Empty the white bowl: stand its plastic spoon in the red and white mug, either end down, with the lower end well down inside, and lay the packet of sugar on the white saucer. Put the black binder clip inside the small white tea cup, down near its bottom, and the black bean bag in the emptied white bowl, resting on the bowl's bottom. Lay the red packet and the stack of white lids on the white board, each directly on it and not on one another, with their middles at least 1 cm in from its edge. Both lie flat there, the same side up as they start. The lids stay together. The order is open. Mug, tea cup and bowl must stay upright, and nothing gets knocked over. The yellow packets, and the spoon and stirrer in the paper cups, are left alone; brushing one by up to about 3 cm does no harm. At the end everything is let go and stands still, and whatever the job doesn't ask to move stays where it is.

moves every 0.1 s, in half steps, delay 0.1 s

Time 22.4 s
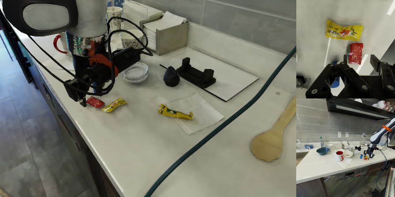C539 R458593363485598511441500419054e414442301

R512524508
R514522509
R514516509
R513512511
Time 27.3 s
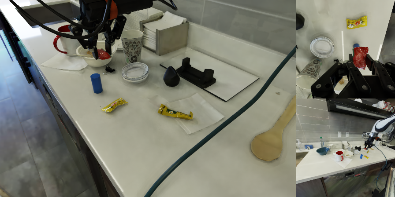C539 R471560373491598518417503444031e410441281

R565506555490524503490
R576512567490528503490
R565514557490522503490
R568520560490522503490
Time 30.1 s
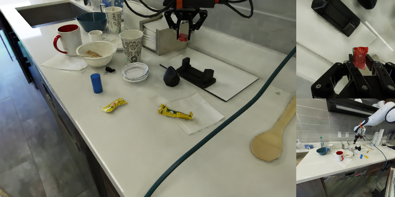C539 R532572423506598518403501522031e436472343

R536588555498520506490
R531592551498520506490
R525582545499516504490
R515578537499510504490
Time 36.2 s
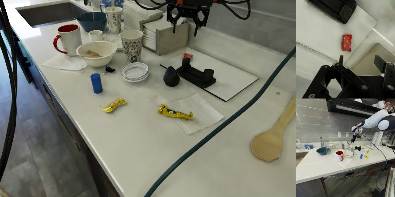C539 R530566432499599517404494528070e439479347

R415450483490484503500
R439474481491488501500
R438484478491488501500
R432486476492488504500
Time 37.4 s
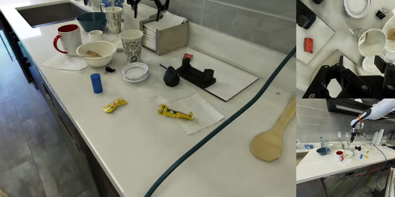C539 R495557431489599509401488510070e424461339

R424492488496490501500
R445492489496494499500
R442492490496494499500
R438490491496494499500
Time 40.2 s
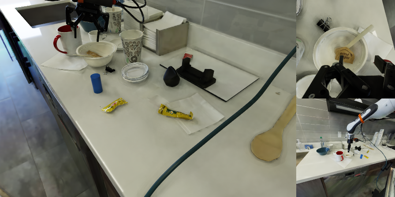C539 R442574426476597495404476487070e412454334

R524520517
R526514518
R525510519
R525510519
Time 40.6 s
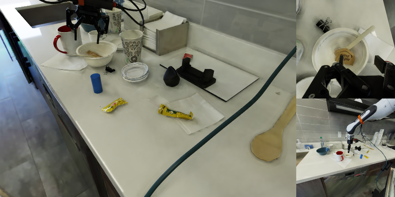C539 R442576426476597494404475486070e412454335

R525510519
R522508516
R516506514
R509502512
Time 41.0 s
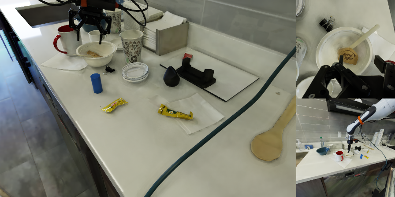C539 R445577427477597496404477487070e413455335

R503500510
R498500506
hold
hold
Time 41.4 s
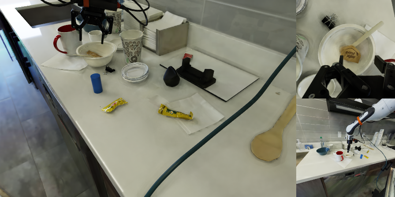C539 R445577429477597496404477486070e413456337

R499498496
R499498496
R499498496
R499498496
R499498496
R499498497
R497498497
R497498497
R497498497
R497498497
R497498497
R497498497
R497498497
R497526497500498500500
R499546497500496500500
R501558498
R503566503503494499500
R504564508503496497500
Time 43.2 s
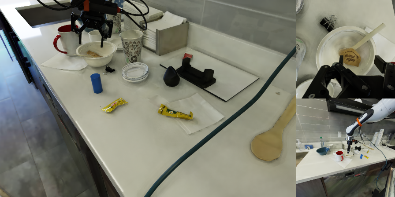C539 R444581427476597494404476486070e413457338

R505558510505496498500
R505548510505496498500
R505540510505498498500
R506530508
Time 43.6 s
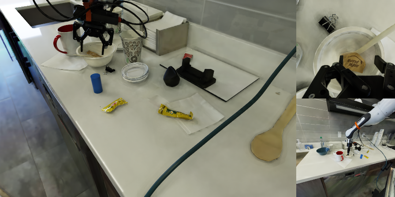C539 R444589427476597494404476485070e414460341

R506528508
R506528508
R506530508
R506532508
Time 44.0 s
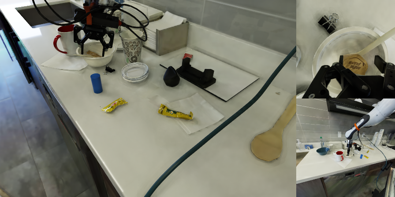C539 R444591427476597494404476486070e414461342

R506526508
R506522508
R506516508
R506514508
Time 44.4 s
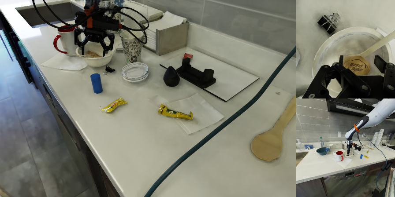C539 R444593427477597494404476486070e414461343

R506512508
R506512508
R504512506
R503508503
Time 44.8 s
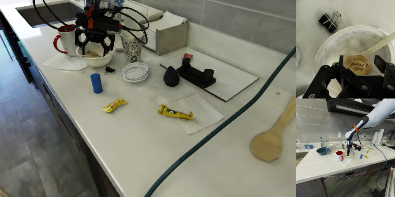C539 R445594428477597496404477485070e414462343

R501504503
hold
hold
hold
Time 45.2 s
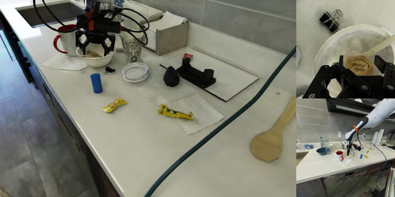C539 R445594428478597496404477484070e415462344

R500498500500500500472
R500498500500500500472
R500498500500500500475
R500498500500500500485
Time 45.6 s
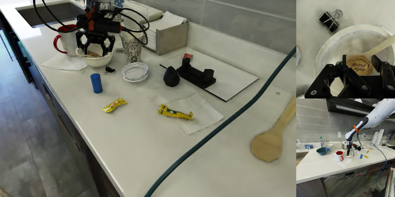C539 R445594428478597496404477484058e415462344

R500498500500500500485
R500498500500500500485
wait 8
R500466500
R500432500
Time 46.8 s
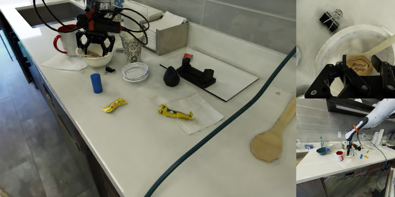C539 R445594428478597496404477484058e414461343

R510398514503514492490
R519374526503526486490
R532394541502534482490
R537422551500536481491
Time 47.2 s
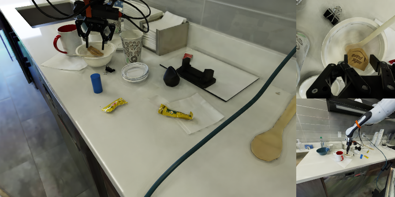C539 R448579434482598504402482492044e413458339

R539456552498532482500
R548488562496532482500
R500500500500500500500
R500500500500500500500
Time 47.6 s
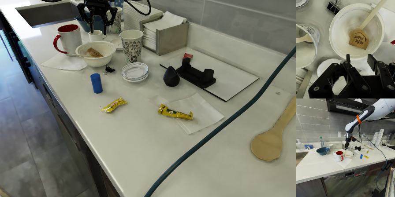C539 R452572440487599508401487504042e412456337

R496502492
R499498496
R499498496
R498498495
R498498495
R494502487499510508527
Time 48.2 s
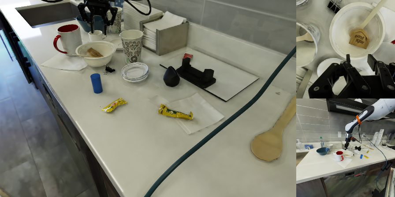C539 R451572440487599508401487502042e412456337

R488508479498518516527
R485512471496528524524
R481516464494534530514
R475518462492536533505
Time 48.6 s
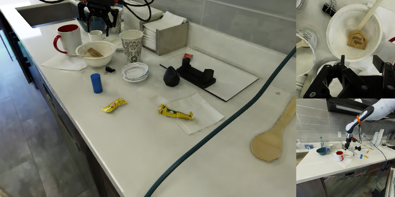C539 R450574437479597510403478513070e413456337

R470520460492536535500
R470526466494528528500
R471528473496520518500
R471528479496512511500
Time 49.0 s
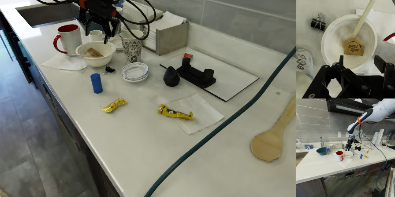C539 R448578433467594512411465527069e415456336

R476524485495508507500
R482522491497506503500
R489516496499506502500
R494516500
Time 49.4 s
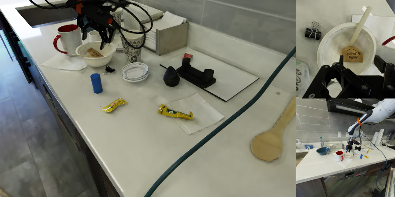C539 R445581430464593512412462530069e415456336

R496518501
R496522501
R497524503
R499522504
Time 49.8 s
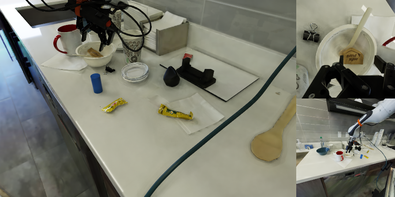C539 R444582430464592513413462531069e415456336

R501518504
R502516505
R502514505
R502512505
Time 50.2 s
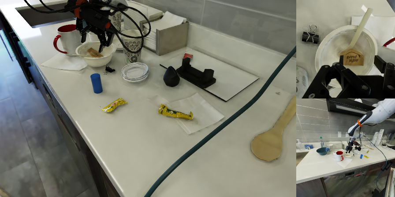C539 R444583430464592513413462531069e415456337

R502512505
R502512505
R501508504
R501504504
R501500504
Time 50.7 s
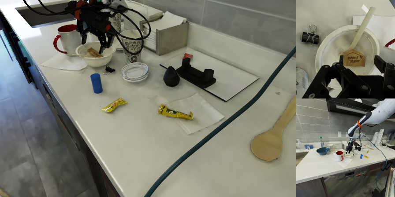C539 R444584430464593513413462532069e416457337

R502498505
R502496505
R502498505
hold
hold
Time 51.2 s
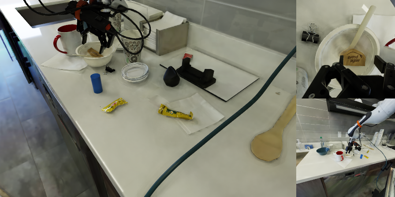C539 R444584431464593513413462531069e416457338

hold
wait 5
R496504499
R496510499
R496514499
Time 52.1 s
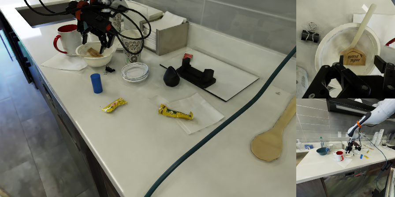C539 R444585431464593513413462532069e416458338

R496518501
R497518501
R499518504
R499518504
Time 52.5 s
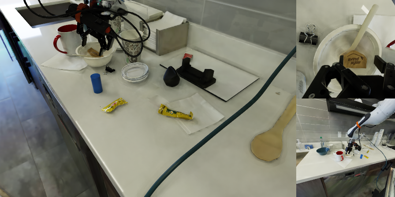C539 R443587431463592512413461532069e416458339

R501520504
R501518504
R502520505
R502520507
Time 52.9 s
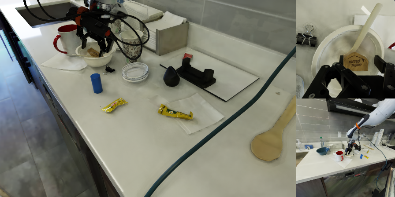C539 R442590431463592512413461532069e416459340

R502516507
R502516507
R502516505
R502514505
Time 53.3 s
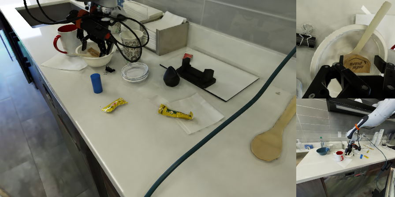C539 R442592431463592512413461532069e416460341

R502514505
R503510503
R503506503
R503504503
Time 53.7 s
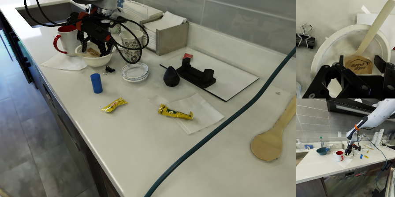C539 R442593431463592512413461532069e416461342

R503504503
R503504503
R504502501
R502502501
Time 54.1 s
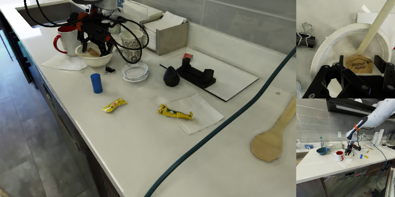C539 R442593432464592512413462531069e416461342

hold
hold
hold
hold
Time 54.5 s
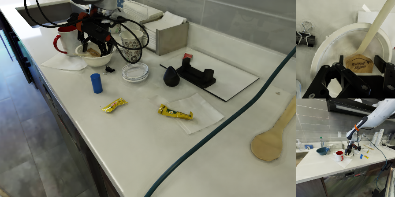C539 R442593432464593513413462531069e416461342

R499500497498500499477
R499500497498500499477
R499500497498500499480
R501500498498500499485
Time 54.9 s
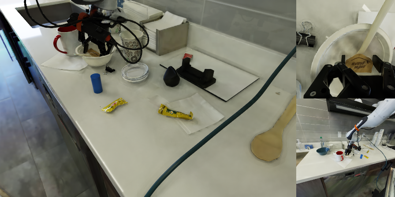C539 R442593432464593513413462531062e416461342

R499500497498500499485
R500500500500500500485
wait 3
R500470500
R500438500
R510400514501506492490
R519370526501512485490
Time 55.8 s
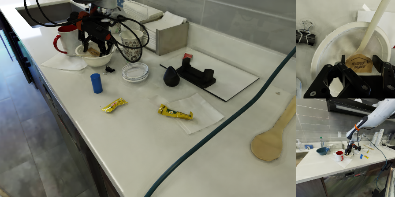C539 R443591433465593513413463531062e416460341

R530380542502516482490
R536406553502518482490
R542438555502518482490
R552472563500518481490
